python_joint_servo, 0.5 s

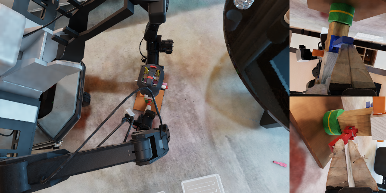R joints 16 142 -79 -46 45 -138, 314 -45 78, 10 87 -47, 38 41 83, 2. L joints -13 137 -87 -20 -46 -110, 334 85 92, -2 -84 -55, 98 9 -17, 3. Camera 298 -308 987, 0 33 -94, 100 0 0
right.servo_j([0.280, 2.484, -1.375, -0.800, 0.784, -2.405])
right.gripper.move(0.002)
left.servo_j([-0.227, 2.399, -1.515, -0.344, -0.799, -1.917])
left.gripper.move(0.003)

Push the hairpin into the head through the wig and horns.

right.servo_j([0.293, 2.406, -1.266, -0.832, 0.758, -2.407])
right.gripper.move(0.003)
left.servo_j([-0.232, 2.385, -1.507, -0.326, -0.785, -1.917])
left.gripper.move(0.002)
